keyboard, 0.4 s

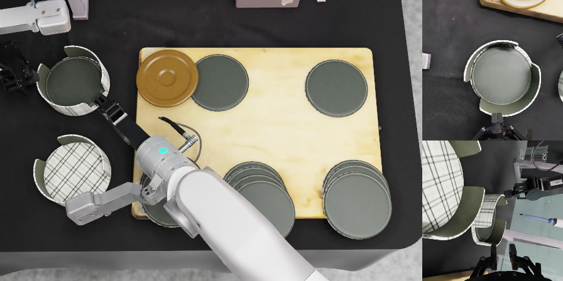R -186 800 303, -64 37 68, -26 -93 27, 19. L -316 830 366, 25 97 6, 24 0 -97, 0. Camera 873, -2 96 29, 100 2 0

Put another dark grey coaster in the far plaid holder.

R> d27 r3 s48 i1 e8 j1
